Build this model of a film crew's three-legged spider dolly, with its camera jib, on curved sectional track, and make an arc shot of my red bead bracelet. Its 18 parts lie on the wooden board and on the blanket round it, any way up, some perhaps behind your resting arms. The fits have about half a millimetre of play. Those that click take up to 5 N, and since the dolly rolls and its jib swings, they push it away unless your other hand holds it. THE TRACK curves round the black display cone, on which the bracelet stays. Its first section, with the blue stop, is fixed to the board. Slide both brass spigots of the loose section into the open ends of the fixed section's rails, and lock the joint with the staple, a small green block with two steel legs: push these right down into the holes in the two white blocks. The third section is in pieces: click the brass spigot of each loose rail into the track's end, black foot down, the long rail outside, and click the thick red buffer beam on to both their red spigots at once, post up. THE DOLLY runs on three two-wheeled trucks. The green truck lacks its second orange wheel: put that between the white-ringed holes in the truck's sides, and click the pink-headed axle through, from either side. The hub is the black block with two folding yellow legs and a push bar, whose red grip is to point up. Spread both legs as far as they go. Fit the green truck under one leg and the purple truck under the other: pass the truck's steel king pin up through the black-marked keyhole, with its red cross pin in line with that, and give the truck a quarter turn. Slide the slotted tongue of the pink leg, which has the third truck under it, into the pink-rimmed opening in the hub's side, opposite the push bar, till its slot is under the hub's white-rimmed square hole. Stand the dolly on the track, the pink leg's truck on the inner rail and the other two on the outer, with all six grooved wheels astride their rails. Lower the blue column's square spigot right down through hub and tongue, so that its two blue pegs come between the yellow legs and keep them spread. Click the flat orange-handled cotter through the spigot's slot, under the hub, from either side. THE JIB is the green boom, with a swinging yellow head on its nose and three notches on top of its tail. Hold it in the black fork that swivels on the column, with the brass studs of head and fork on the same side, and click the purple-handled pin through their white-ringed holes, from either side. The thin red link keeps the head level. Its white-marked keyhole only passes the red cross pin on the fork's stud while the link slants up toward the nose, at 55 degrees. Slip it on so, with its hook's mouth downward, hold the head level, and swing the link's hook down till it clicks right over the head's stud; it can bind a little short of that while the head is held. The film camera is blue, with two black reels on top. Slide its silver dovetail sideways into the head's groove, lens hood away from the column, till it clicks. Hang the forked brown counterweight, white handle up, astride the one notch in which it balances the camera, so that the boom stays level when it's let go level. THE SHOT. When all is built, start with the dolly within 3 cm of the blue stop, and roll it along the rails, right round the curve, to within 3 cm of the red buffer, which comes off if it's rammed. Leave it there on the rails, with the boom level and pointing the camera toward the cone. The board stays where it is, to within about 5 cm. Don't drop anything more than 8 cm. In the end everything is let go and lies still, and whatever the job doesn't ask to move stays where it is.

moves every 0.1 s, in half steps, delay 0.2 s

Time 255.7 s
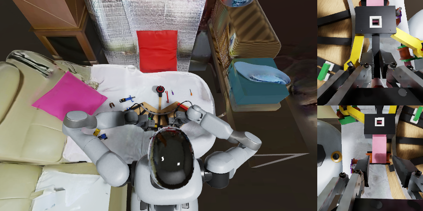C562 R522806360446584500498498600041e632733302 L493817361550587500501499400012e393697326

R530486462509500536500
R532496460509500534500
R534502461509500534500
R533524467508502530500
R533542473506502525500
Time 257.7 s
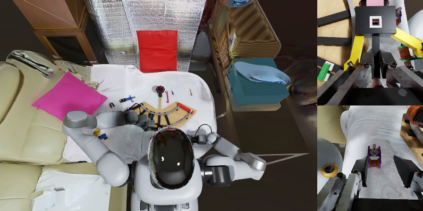C562 R535836343410542509502483599044e633744277 L493817361550587500501499400012e393697326

R504516501e485520492
R502516498e483522489
R502510502
R502504502
hold
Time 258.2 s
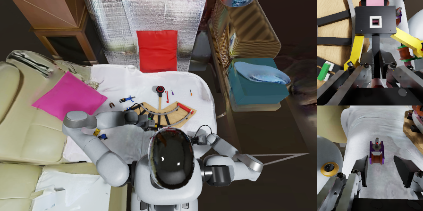C562 R536839343410542509502484599044e630747276 L493817361550587500501499400012e393697326

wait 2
R496518499
R492530499
R490532498
R490524502
R488516502
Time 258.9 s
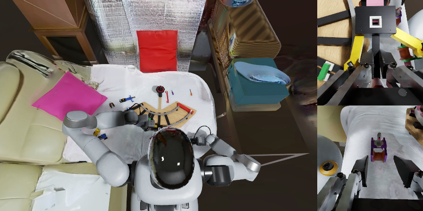C562 R534844342410542509502483599044e628750276 L493817361550587500501499400012e393697326

R488512502
R490512502498500500500e483518495
R491510503e483518493
R491506505
R490508502
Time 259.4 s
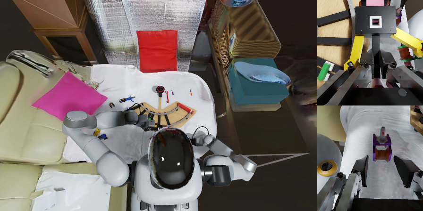C562 R531847343409542508502484599044e624753277 L493817361550587500501499400012e393697326

R490506502
R495504503500500500460
R502502502500500500460
R500500500500500500466
R500500500500500500471
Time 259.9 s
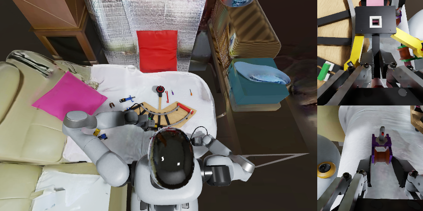C562 R530848343410542509502484599029e623754276 L493817361550587500501499400012e393697326

R500500500500500500471
R500500500500500500471
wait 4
R500478500
R500456500
R498440502
R495438503
R496460501
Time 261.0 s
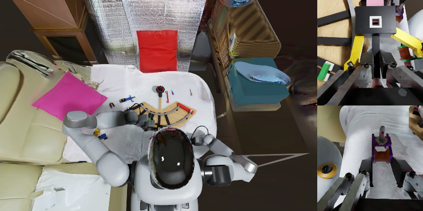C562 R531840343410542508502485599030e626751275 L493817361550587500501499400012e393697326

R496484501
R496498499e495506491
hold
hold
hold
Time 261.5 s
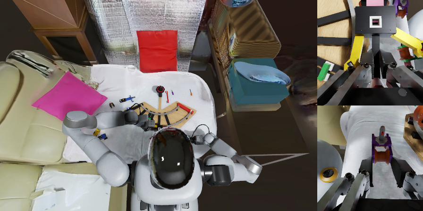C562 R530837343410542508502484599030e629749274 L493817361550587500501499400012e394697327

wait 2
L508496499500514498490
L516492500502528498490
L515492506502534500490
L513492508502534500490
L513496510502534500490
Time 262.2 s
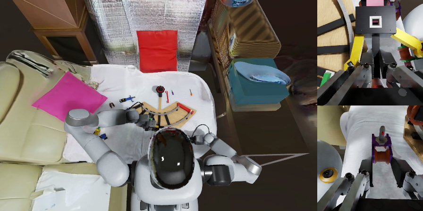C562 R530837343410542509502484599030e628749273 L497815360550586491483500401012e397696330

L511498510502532500490e532504527
L511498510502532502490e533508525
L515498508500532502490
R526486500498506500490 L517498507500528500490
R553472500496512499490 L509500509500522500490
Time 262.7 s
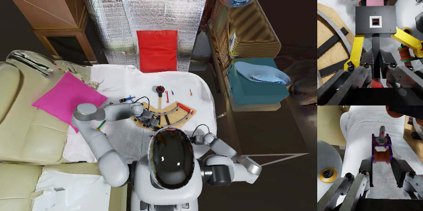C562 R530837343410542509502484599030e629748272 L501814360545586476453500412012e405695337

R571468501496514499490e534460465 L505502507500522500490
R542478500498508500490e516480474 L505502507502512500490
R532476515494514499490 L509500505502518502490
R536462532492526501490 L512500504500528502490
R513468549492528501490 L517500507500532500490e541514523
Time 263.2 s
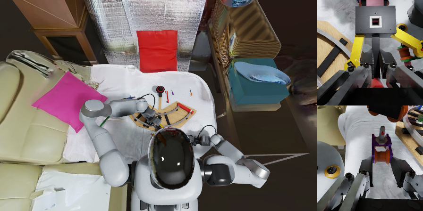C562 R541830343411542516512489599030e634743267 L503814360539586468437500423012e414696343

R475480555490526500490 L510504512502528500490e536518518
R464484547494520501490 L509504507500518500490
R459490544498514502490 L509502505500516500490
R452498547496514501490 L507504507500520500490
R442500550496514501490 L509506505500522500490
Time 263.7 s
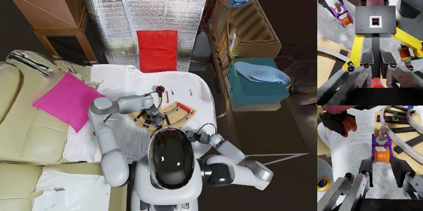C562 R539826355416545531533496594030e634742266 L507814360531586459420501440012e423698347

R461500530498510500490 L507504507502512502490
R460502526498506502490 L501502506
R455510527498506500490 L497500504e492510497
R451508531500506500490e462538508 L497500504e492510497
R464508523498506500490e469530505
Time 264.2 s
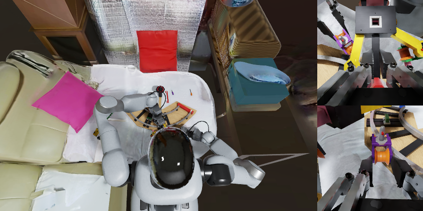C562 R525827365419546537541499591030e628750268 L509814361526587457414500449012e428699349

R477506521
R485500520
R485498516500502500490
R486496512
R487498508500502500490
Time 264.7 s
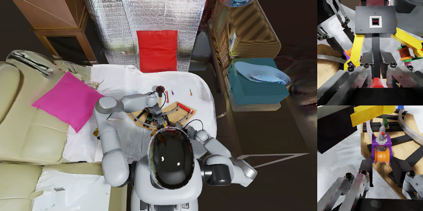C562 R519828369420546539544500590030e622755270 L509814361526587457414500449012e427700349

R489496508
R489494506500502500490
R489494508
R489496508
R491496507 Le492510497
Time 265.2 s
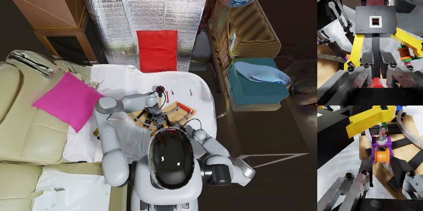C562 R516827370421546540545500589030e621757271 L509814361526587457414500449012e427701349

R497498504 Le492510497
hold
hold
hold
hold
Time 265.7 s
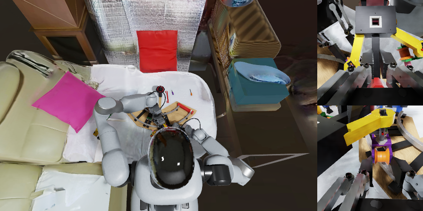C562 R516827371421546540545500589030e621757271 L509815361526587457414500449012e426702349

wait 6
R502500498498502498490
R503500496497504495490
R501496494
R501490496
R502494500
hold
hold
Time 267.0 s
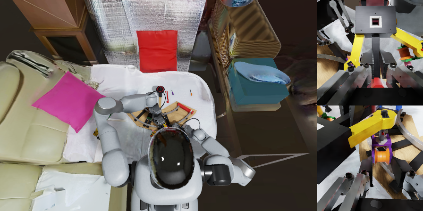C562 R516826370422548541546500589030e621756271 L509815361526587457414500449012e426702349

hold
R502500502
R502498502
R500494500
R500490500
R500488500
R502488500
R500486500
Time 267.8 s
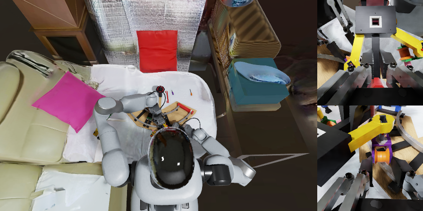C562 R516824371422548541546500589030e622756270 L509815361526587457414500449012e426702349

R500486502
R500486502
R502486500
R500486500
R500486500
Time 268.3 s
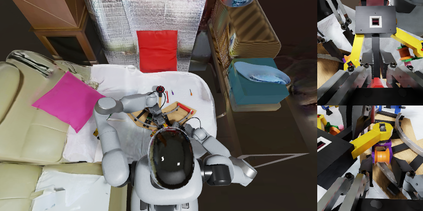C562 R516821371422548541546500589030e623755270 L509815361526587457414500449012e426702349

R500490502
R502496502
hold
hold
R506498503500492500490
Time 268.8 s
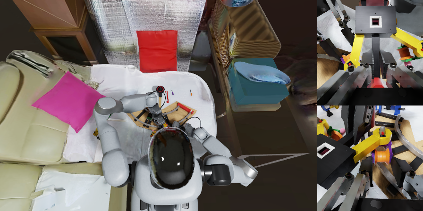C562 R516820371422548541546500589030e624754271 L509815361526587457414500449012e426702349

R511498506500484500490
R513500508500482500490
R513500508500482500490 L496502501
R515500508500482500490
R513500508500484500490
R513500508500484500490
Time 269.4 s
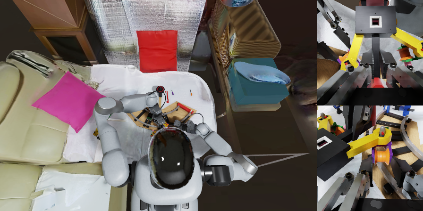C562 R519819371417549528532501595030e624753277 L509814361526586457414501449012e426702349

R513500506500480500490
R511500506500484500490
R511500506502484500490
R512500504500480500490
R510500504500484500490
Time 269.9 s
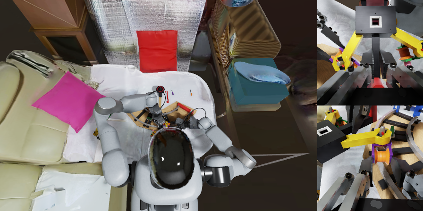C562 R522819372414549515517501598030e623752286 L509814361526586457414500449012e426702349

R510500504500482500490
R512500502500478500490
R510500504500484500490
R510500504500484500490
R512498502500478500490
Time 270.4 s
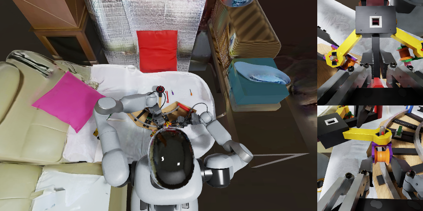C562 R525819372413549499499501600030e620752295 L509815361526587457414500449012e426702349

R508498501500484500490
R508500501500484502490
R510500500500478502490
R512500500498474500490
R512500498498474500490e480474566
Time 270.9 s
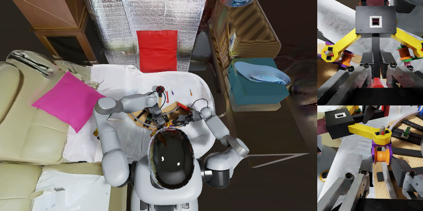C562 R528819372414548483481501598030e616751304 L509814361526587457414500449012e426702349

R508500501500484500490e493476543
R506502501
hold
hold
hold
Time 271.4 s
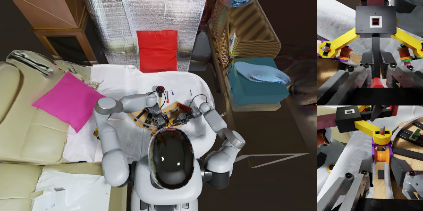C562 R529819372416548475472501596030e614748312 L509814361526587457414501449012e426702349

hold
R498502498
R496504497
R498504500500500500514
R498502500500500500511e505490507
R500502500500500500509e507490505
R502504498 L504498501
R500504498 L504498501
L504498501
